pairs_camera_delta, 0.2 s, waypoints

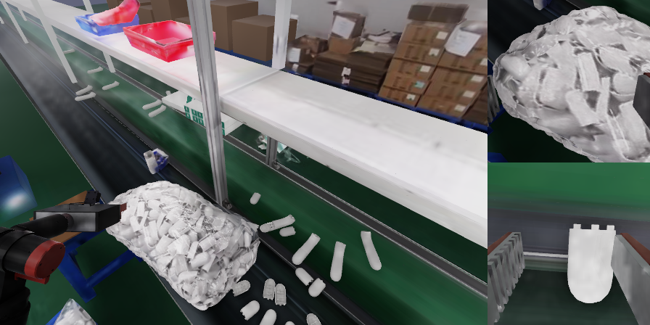R 521 544 552, 21 57 79, 76 42 -50, 47. L -377 125 651, 1 -1 100, 100 1 -1, 70. Base. Camera 828, -1 -75 -66

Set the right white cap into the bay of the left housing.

R: position x=+2 y=+2 z=-1 grip=+1 | L: position x=+0 y=+0 z=+0 | base forward=+0 left=+0 turn_left=+0.0
